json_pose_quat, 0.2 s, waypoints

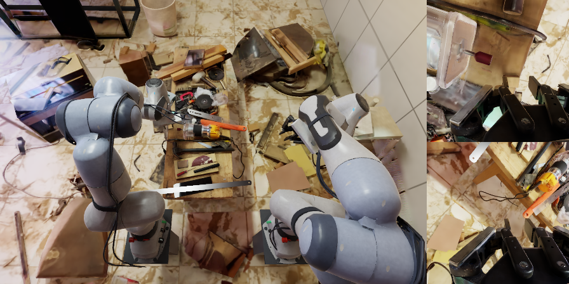R 339 -295 251, 17 44 -88, 65 62 44, 30. L 527 263 33, -1 -1 -100, -29 96 -1, 39. Camera -164 11 1118, 48 0 -88, 0 -100 0
{"right": {"position": [0.339, -0.295, 0.251], "rotation": [0.003, -0.361, -0.900, -0.243], "gripper": 0.030}, "left": {"position": [0.527, 0.263, 0.033], "rotation": [0.005, 0.146, -0.989, 0.004], "gripper": 0.039}}

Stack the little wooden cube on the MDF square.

{"left": {"position": [0.533, 0.260, 0.017], "rotation": [0.006, 0.154, -0.988, 0.017]}}
